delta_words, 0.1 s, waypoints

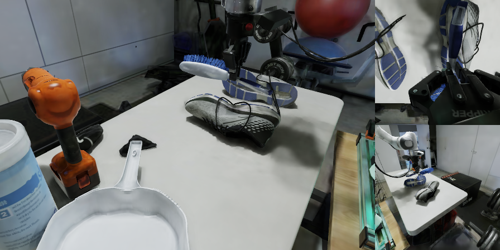R 146 258 665, 2 100 0, -57 1 -82, 15. Camera 423, 2 55 84, 100 -4 0

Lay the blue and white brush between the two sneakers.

R right 41 up 6 away 16 cw 2 tipleft 1 close 15
